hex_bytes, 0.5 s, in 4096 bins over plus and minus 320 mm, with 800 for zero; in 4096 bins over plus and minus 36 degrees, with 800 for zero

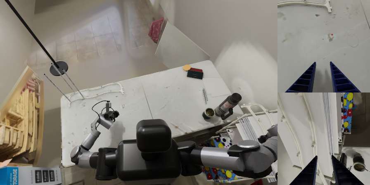R 783 1037 208, 39 92 8, -92 39 -5, 33. L -241 1306 505, 10 80 59, 98 -17 6, 34. Camera 1447, -2 88 47, 100 2 0

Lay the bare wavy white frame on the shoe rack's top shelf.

7828FE7349377D5816A0B800800800800800800AB1
